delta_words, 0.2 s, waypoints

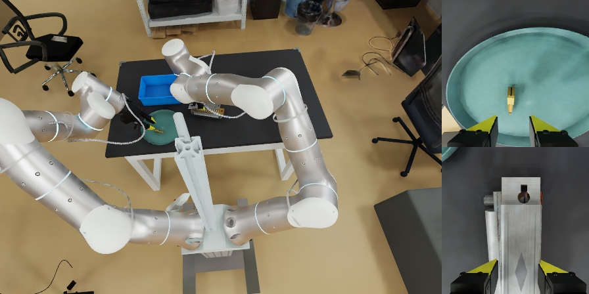R -106 968 791, 27 96 -4, 19 -1 98, 38. L -371 970 660, 55 84 -1, 3 -1 100, 30. Camera 1036, -2 88 48, 100 2 0

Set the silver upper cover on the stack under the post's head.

R right 7 down 6 near 2 tipleft 3 close 38 L right 0 tipaway 0 close 1
